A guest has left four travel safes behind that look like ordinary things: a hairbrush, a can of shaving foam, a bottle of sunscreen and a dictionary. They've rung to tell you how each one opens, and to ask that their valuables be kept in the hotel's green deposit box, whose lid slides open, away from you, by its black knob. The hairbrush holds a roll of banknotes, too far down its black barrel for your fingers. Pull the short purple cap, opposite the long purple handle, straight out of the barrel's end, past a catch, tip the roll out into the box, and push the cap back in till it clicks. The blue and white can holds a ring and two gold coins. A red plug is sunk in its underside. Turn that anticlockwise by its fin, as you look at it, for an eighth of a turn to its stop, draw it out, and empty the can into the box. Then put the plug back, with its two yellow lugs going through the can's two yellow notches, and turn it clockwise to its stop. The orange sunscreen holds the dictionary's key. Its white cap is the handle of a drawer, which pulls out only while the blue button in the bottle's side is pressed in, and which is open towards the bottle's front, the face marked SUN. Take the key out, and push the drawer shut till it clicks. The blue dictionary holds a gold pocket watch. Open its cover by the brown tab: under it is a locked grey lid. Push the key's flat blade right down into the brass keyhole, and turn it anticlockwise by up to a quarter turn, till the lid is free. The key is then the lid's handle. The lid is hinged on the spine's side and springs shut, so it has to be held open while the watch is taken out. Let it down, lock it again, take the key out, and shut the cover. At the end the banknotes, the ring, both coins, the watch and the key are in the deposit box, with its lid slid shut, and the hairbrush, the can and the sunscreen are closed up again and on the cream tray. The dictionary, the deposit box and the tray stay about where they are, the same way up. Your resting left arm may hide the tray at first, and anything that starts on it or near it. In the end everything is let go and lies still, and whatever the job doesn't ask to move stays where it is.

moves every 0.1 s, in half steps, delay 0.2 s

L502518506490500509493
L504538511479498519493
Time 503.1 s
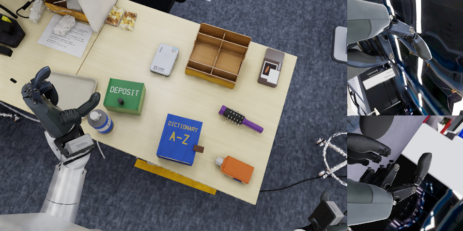C573 R620671245530521593570429493102e547667176 L452613297561468573555583491102e427659213

L502572520460496533480e444504475
L502596527446496544484e429504474
L506608525442500551478
L504606526441498552484
L502604527441496552477
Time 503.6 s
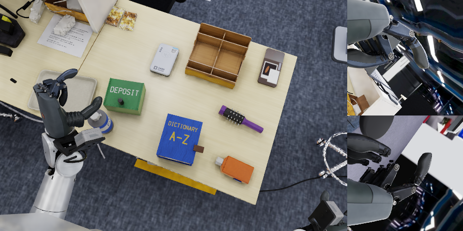C573 R620671245530521593570429493102e547667176 L454629303562510578532587463075e418660209

L502602529442496549486e450506528
L503600530444496549495e451508551
L507596531447500552500
L508596533444500551500
L509596535444498549500
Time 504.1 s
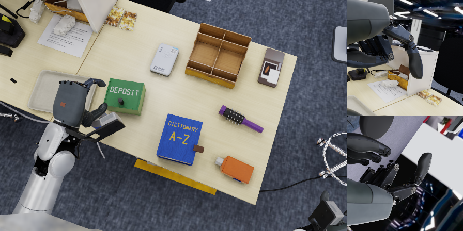C573 R620671245530521593570429493102e547667176 L455658310540574554498560420046e410660214

L509592537446498548500e523498602
L511588536448498547500e533490607
L507562531462498535500
L510536524475498522500
L508516512488500510500
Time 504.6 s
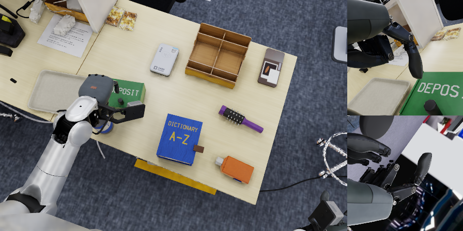C573 R620671245530521593570429493102e547667176 L456684317500600509484509402046e415661234

L506500506
hold
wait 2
L502510501
L502518501
L499534502
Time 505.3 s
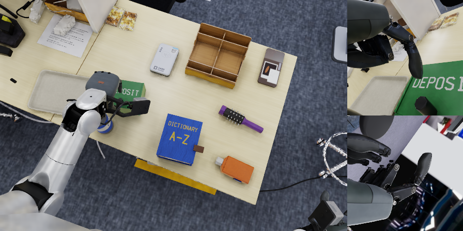C573 R620671245530521593570429493102e547667176 L457688319493600501484500401046e418659240

L499546504
L497540503
L496528501
L496512501501498502460
L498504501501498502460
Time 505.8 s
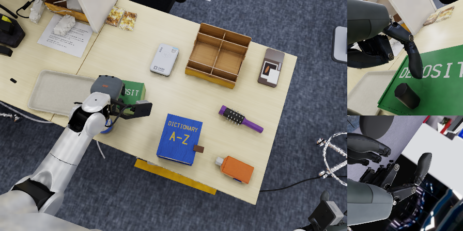C573 R620671245530521593570429493102e547667176 L458696320494600501484500401046e418659241

L498500501502500499483e489500505
L500500500500500500491e489500504
L498500501501500502491
L498500501501500502491
hold
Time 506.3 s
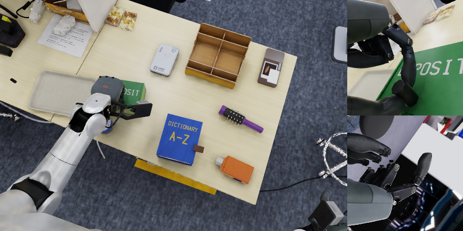C573 R620671245530521593570429493102e547667176 L458697320493600501485500401014e417659241

hold
hold
hold
hold
L498502501
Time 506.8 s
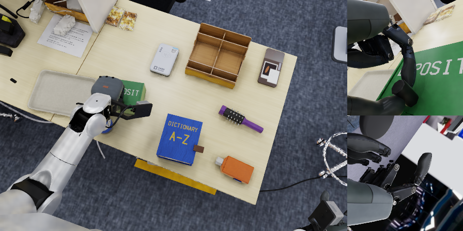C573 R620671245530521593570429493102e547667176 L458697320493600501485500401015e417659241

L500504506
L502506512
L503506530
L506504546
L508504552
L508504552
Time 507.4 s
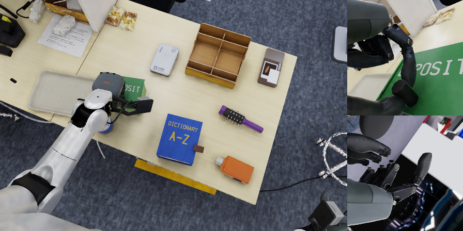C573 R620671245530521593570429493102e547667176 L458697325493600502485501401015e418658245

L507504550
L506504548
L504504534
L502504520
L500504506
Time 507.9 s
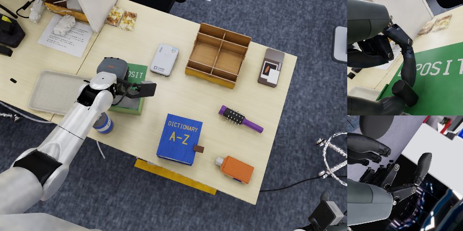C573 R620671245530521593570429493102e547667176 L460697338493600502485501401015e422653257

L500504500
L499506498
L499506498
L499504496
L499504496
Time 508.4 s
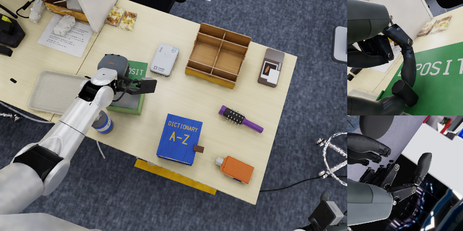C573 R620671245530521593570429493102e547667176 L461697340493600502485501401015e423651260

L501506496
L501504496
L499504496498500501526
L499504496498500501526
L499502496498500501515
L500494500501500498505
L502484499501500498507
L502476499500500500506
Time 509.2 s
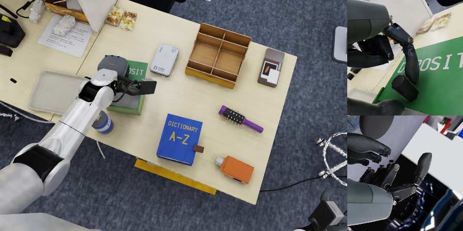C573 R620671245530521593570429493102e547667176 L460698340492600501485500401026e423651259

L495450491500498500512
L490428482501496498511e485512484
L470426451502488493508
L453434420501480491505
L445448402499474490505
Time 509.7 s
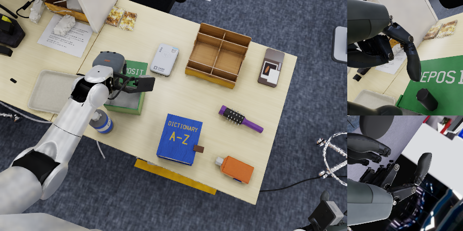C573 R620671245530521593570429493102e547667176 L459686336494600501488500401036e422653255

L448454397498472488505e533528388
L448478397500472487500e536520378
L449502396500472485500
L461516422498480492500
L473518447497488497500
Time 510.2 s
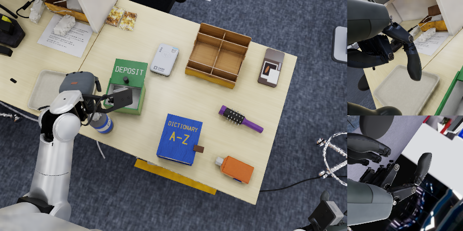C573 R620671245530521593570429493102e547667176 L444675313502600502511501401038e424660231

L489510476499494496500
L498504492
hold
hold
hold
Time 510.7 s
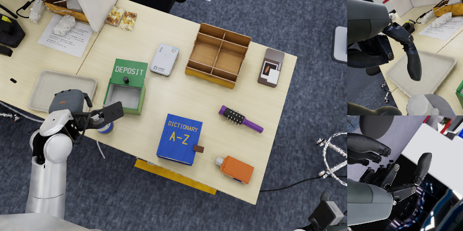C573 R620671245530521593570429493102e547667176 L440678304505600501519500402038e423661219

L502506499
L502514499
L500528500
L501538502
L498532501
L499522498
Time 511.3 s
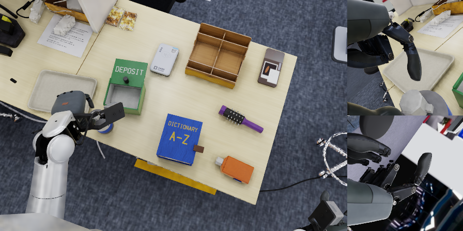C573 R620671245530521593570429493102e547667176 L440681304506600501520500402038e423661218

L500508500502502501460
L500502500501502502460
L498500501500502500481
L498500501500500500480
L498500501500500500480
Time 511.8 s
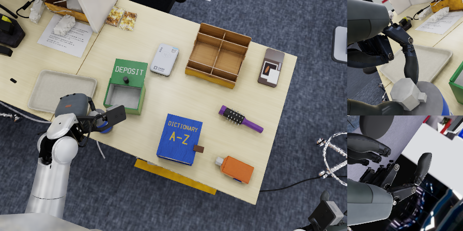C573 R620671245530521593570429493102e547667176 L440685304506600501519500402026e421661217

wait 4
R492496507495492506500 L500486500500502500490
R481494514490482509500 L502472501500506500490
R463486524480466517487 L509452501501514491490
R451482532470452526487e538494419 L515442500501522483490
R445476532468448526485e559492419 L524450497501528470490
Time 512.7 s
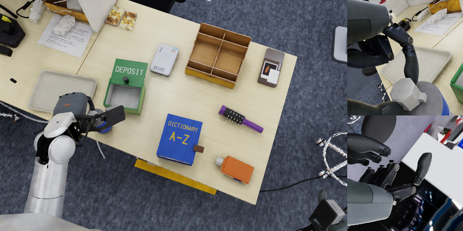C573 R617670247519528594575434504100e548667173 L441682303507600500515499401026e421661218

R447478531468446525492 L530460495502534458490
R448476535468446526487 L531472493500528452490
R448474537470446526491 L530478495499518450490
R449472539472446523487 L535486498498510444490e485500492
R450470542472446523492 L537490499497502442490e486500488
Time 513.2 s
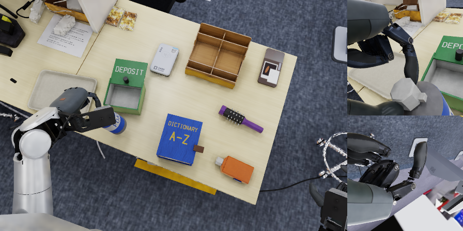C573 R603666257466551579575464555074e561665161 L448672301539592494489498401026e418661220

R449468545474450523487 L535496498494498445490
R446468548475452522491 L539494497493494442490
R442472551477456522488 L541494498492490440490
R441470554479460519492 L542496500491488438490e511498480
R434470558482464518493 L544496501489488438490e505498484
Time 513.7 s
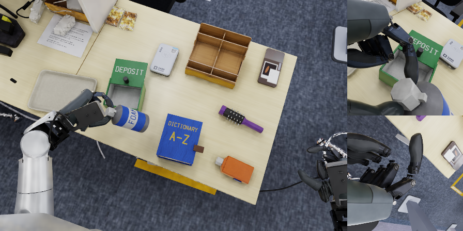C573 R587661267424552539545500589050e579664172 L457669301580560492489501401026e419661217

R428470560484468517500e554474575 L543500497488488441490
R416472566489476512500e568464565 L544496499489486438490
R418478567491484505500 L544496501491486438490e525496494
R454484541496492501495e531474545 L528496502495492464490e494502502
R448482543499492502495e520476552 L529498499494494466490
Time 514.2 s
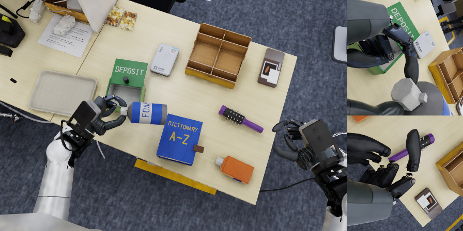C573 R566655281410542507517520597040e591660190 L468667302600507501501496400026e425660214

R463490530e511484536 L517498501496496474490e501500504
R442482543499492502500 L531494499495494464490
R460488533e496486541 L519494500499494475490e500500508
R434482543497492505500e492478561 L527494500496494472490
R418482561495492504500 L524494503496492466490
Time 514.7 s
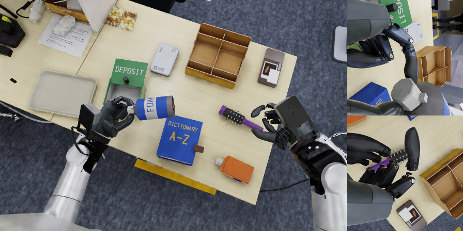C573 R553653291408540499510523597035e593655203 L473667302597479508506490401026e427660214

R396474570495488506494 L523494501496496474490
R392472571496488507494 L513494502498498488490e483504512
R401482551498490507494 L504496501e466508512
R408490534499494504500e466472552 L503500497
R422504513499496502494e482480531
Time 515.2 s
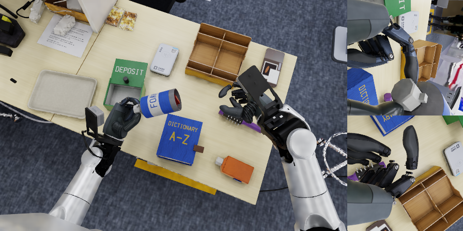C573 R532650305407536490501529596028e584650220 L477666302591461514509486401026e428659216

R440510504502498499495
R458510498 Le468506512
R469510495 Le463508516
R484506496e506494505
R493504498e510492505
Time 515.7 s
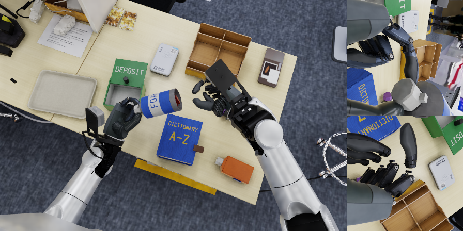C573 R516652307407534488498529596019e578647226 L477666302591461514508486401026e424660218

R505500503
R505498503
hold
hold
hold
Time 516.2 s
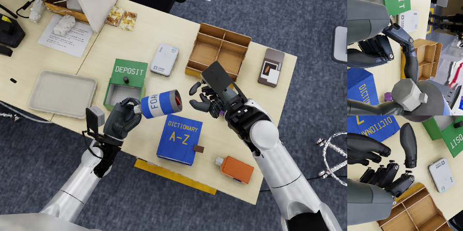C573 R515653307407534488498529596019e578647227 L477666302591461513508486401026e422661218

hold
hold
hold
R491504499
R482508497499502502500
R467516495
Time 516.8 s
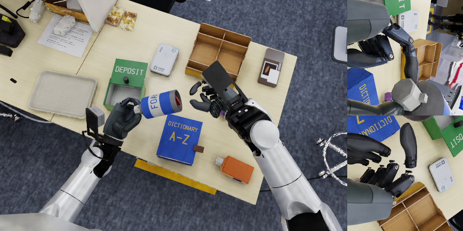C573 R515652307407534488498529596019e578646227 L477666302591461513508486401026e422661219

R458524492499500504500e485502505
R460520491e490496507
R469512495
R480504498500500500495
R484504496500498500495
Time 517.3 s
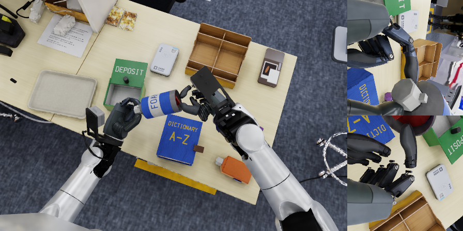C573 R507656306406532489499529596019e576647227 L477666302591461513508486401026e422661219

R491504497499498498487
R493504496499500498489e507490508
R495502497e509490508
R497502497
R495502497
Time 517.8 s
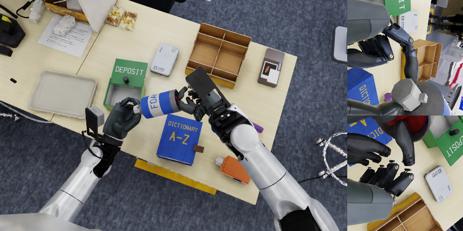C573 R505657306406532489499530595005e575646228 L477666302591461513508486401026e422661219

R495502497
R495502497
R497502497
R497502497
R497502497
R498502499
R498502499
R497502497498498501514
R497502497498498501509
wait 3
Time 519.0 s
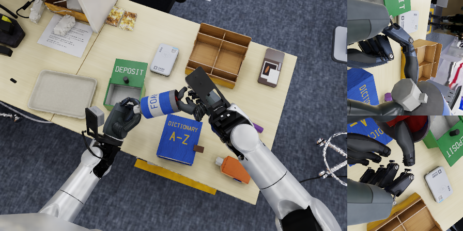C573 R505657306406532489499530596006e575646229 L477666302591461513508486401026e422661219

hold
hold
R498500499
hold
hold
R498500499500500500492
R498500499500500500492
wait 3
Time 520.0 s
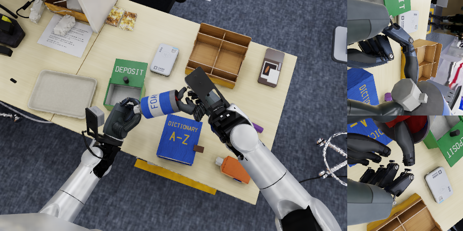C573 R505657306406532489499530595006e575646229 L477666302591461513508486401026e421661219

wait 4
R499500498509496501500 L500500500498502499490
R499500498518494503500 L500500500496502499490
R501504498537488503500 L500500500487506500490
R501506498552482507500 L499502498480506498490e474502497
R501508498557478508500 L499502498480506498490e468502499
R499508496556478506500 L498504499481508500490
R498504499543484504500 L496502499485506500490
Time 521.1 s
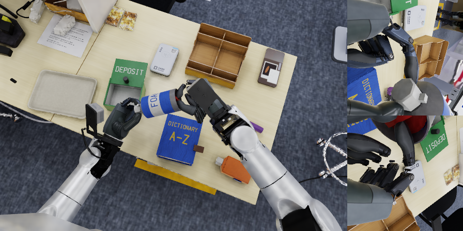C573 R505656306406531489488498599006e576646228 L478666302591460514504476403026e420661218

R498502501530490501500 L496500499489504499490
R500500500515496500500 L494502500e477502507
R504500501 L492502500e474502510
R511498501498500501500 L490502501503500503490
R516494504496502501500 L485504500
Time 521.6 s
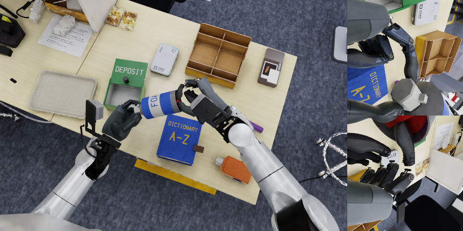C573 R505657305406532488478470593006e573645230 L477666302591461514500466406026e416661218

R527490506494504500500 L477508501502498501490
R536488508493504498500 L470512499502496501490
R528490508 L477512501
R514492506 L488508502e483500505
R507494504 L494506502e485500507
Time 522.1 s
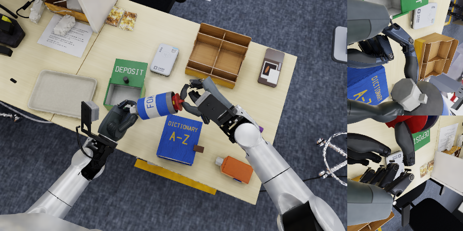C573 R509656305406532487478475594006e576645229 L474667302591461513501469405026e412661218

R507494504 L496504501
R506496505 L494502502
R506496505 L494504502
R506496505 L496504501
R505498503 L496502501
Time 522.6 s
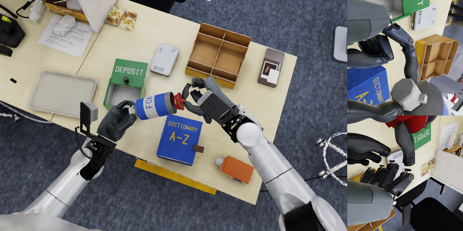C573 R509656306406532487479475594006e577645229 L474667302591461514501469405026e411661219

hold
hold
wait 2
L487506498
L474510497
L437528505482494501490
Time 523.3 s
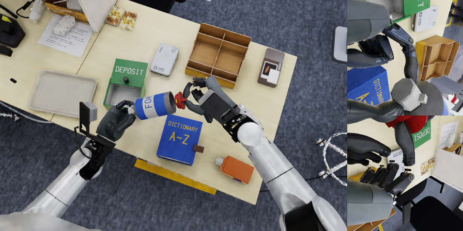C573 R510655306406532488479474594006e577644229 L473668302591461514501468405025e410661218

L406544514463488501490
L389554519453484504490
L389554519449482505490
L387552520449482503490
L387552520449484503490
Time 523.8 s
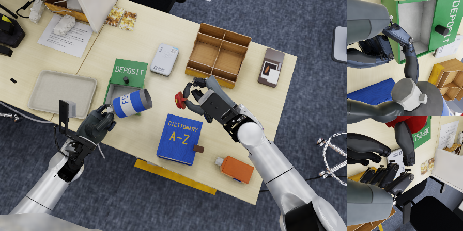C573 R510655306406532488479474594006e577644229 L453677305589469532510444418025e401660214

L401540526461490510490
L415528528471496515490
L442506537492510523490
L463486543512524532490
L480476544522532537490
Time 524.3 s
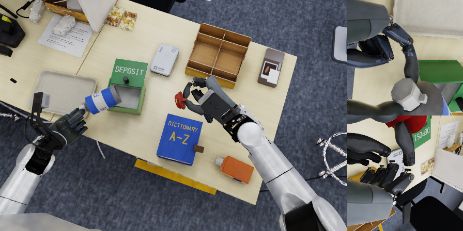C573 R510655306406532488479474594006e577644229 L428688311588491547522420444025e391657215

L486472544524534539490
L496468541527536540490
L500466542527536540490
L506466540526536538490
L510466539526536538490
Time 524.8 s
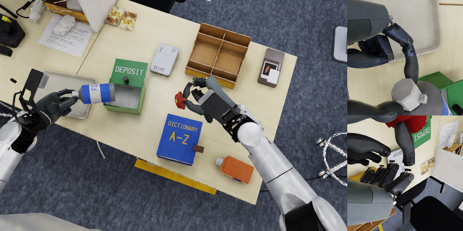C573 R510655306406532488479474594006e577644229 L424682321596516521526441423025e379652229

L516466533526536538490
L521466529527534540490
L525468528527534540490
L530468524526536538490
L533472519526536538490
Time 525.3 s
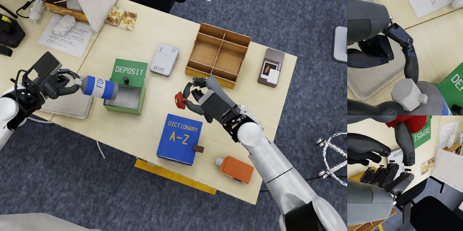C573 R510655306406532488479474594005e577644229 L428675328588547498514469406025e373645244

L538474515526536538490
L543474510526536538490
L545474509528536535490
L547480502526536536490
L549484497526536538490
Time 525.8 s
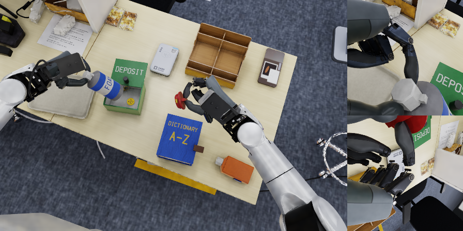C573 R510655306406532488479474594005e577644229 L436670331566574487492490401025e373639255

L550488493526534538490
L551490491525534534490
L541492492518526524490
L528492496511516515490
L515496500506508506490
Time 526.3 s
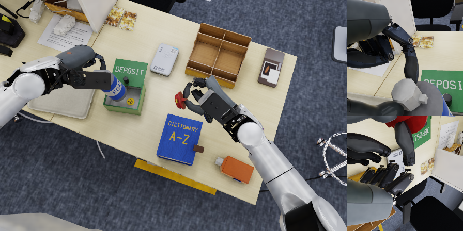C573 R510655306406532488479474594005e577644229 L448668329531595491460504408025e377635265

L508496500
hold
hold
hold
hold
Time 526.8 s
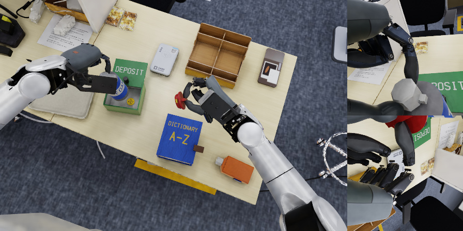C573 R510655306406532488479474594005e577644229 L451667329526596493455506411025e378635267

L504488501
L508476500
L515476487492492480490
L518482478484486461490
L517504466478482448490
L519512461476480441490
L518520455471478440490
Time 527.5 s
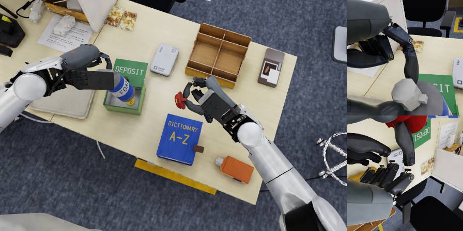C573 R510655306406532488479474594005e577644229 L454662326544589489462507408025e378637263

L518520457471478438490
L520520456472478437490
L521520458472478437490
L520520456472478437490
L519518459472478437490
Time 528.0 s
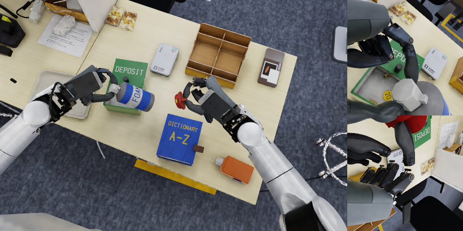C573 R510655306406532488479474594005e577644229 L460664316587547486484501401025e381649247

L521518458471478438490
L521518460471478438490
L523516459473478439490
L524514461474480443490
L529508470480484454490
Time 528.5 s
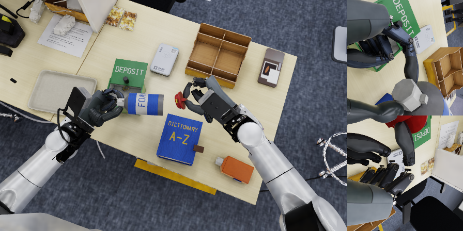C573 R510655306406532488479474594005e577644229 L465667307600490500498482402025e394658229

L533502479485488465490
L531496491492494481490
L526496496496498495490
L513498502
L506498500
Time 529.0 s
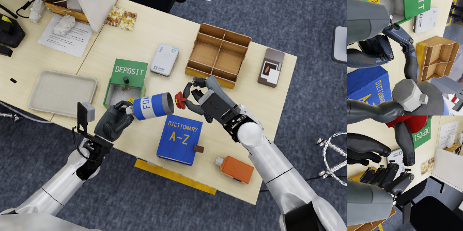C573 R510655306406532488479474594005e577644229 L472668302591462514501469405025e406661220

hold
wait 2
R492502500 L506498500
R485504498 L513496500
R482506497 L513494502
R482506497 L511496503
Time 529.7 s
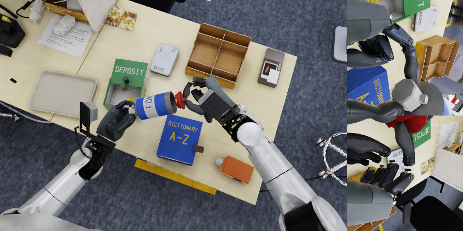C573 R510655306406532488480474594005e577644229 L474667302591462514502468405025e408661221

R485506498 L509496501
R487504498 L508498500
R489504497 L509496501
R488504495 L509496501
R486506496 L509498501
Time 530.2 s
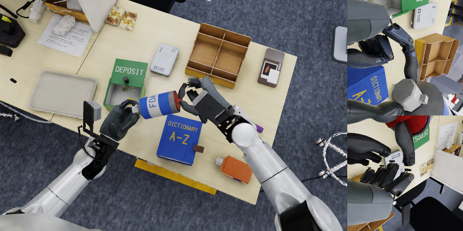C573 R507656306406532488480474594006e575645230 L476667302591461514501468405025e410661221

R486506496502498499500 L508498500
R488502495 L504498501
R488502493 L504498499
R493500496
R494500495
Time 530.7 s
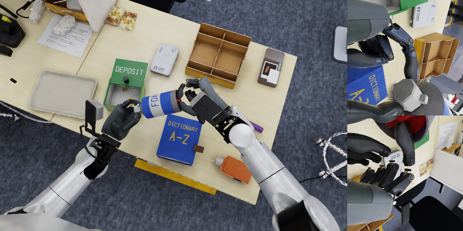C573 R506657306406532489480473594005e574645230 L477666302591462514502468405025e411661221

R494500495
R495500497
R495500497
R495500497
R495500497494500500500
R495500497485502498500 L502498499504500499490
R494500495461512495500 L502498499515496500490
R496500495439520493500 L502498499522494504490
R498500494433522493500 L506498498524494503490
R498500494433522493500 L506498498524494503490
